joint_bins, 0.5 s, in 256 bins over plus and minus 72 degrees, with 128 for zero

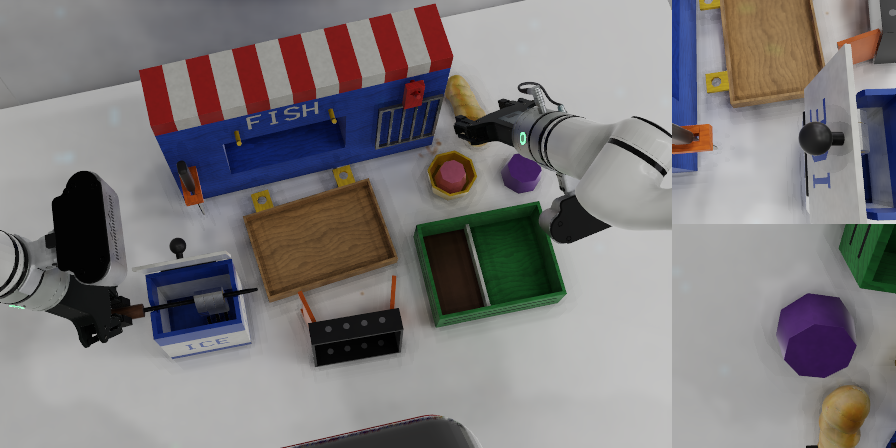R joints 46 95 42 54 45 -31 37, 530 -199 57, 58 12 -81, -20 98 1, 51. L joints -47 -69 -42 -62 77 -66 78, 358 254 111, -2 -27 -96, -100 0 2, 14. Camera 99 70 1032, 32 -6 -95, -19 -98 0

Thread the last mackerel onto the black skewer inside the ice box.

128 128 128 128 128 128 128 210 129 126 128 130 129 129 129 0
